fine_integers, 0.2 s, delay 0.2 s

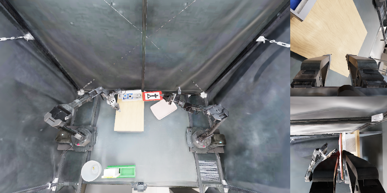R 329 -153 165, 45 89 -2, -2 -1 -100, 3. L 198 188 154, -41 -55 -73, -58 -46 67, 31. Camera -164 1 1135, 44 -2 -90, 1 -100 3
32926,-15256,16505,-15596,3811,-3493,267,19785,18796,15350,21943,-9692,-2193,3061

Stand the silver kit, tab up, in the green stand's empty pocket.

36104,-15370,14482,-15561,3818,-3486,0,21504,20288,15713,20856,-6864,-1785,3048
